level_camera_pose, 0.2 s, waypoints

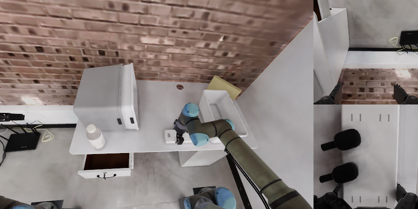R 236 840 382, 0 100 0, 8 0 -100, 85. L -568 622 328, -4 87 49, -100 1 -10, 88. Camera 850, 11 80 60, 99 -13 0
R559710345500600500508500400085 L358656332496587549400501490088

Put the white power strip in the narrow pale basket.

R559710345500600499509499400046
